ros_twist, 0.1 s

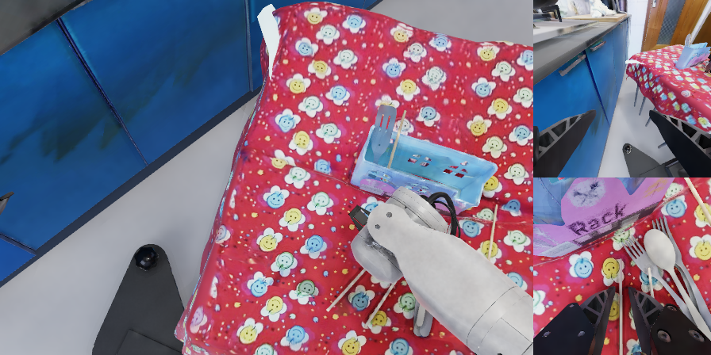R 395 -177 12, 19 -8 -98, -41 -91 0, 22. L 257 404 158, 77 -30 -56, -37 -93 -1, 82. Camera 158 -62 950, 29 11 -95, 34 -94 0

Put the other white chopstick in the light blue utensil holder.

right_twist: {linear: {x: 0.006, y: 0.012, z: 0.012}, angular: {x: 0.00, y: 0.00, z: 0.00}}
right_gripper: {position: 0.022}
left_twist: {linear: {x: 0.000, y: 0.000, z: 0.000}, angular: {x: 0.00, y: 0.00, z: 0.00}}
left_gripper: {position: 0.082}
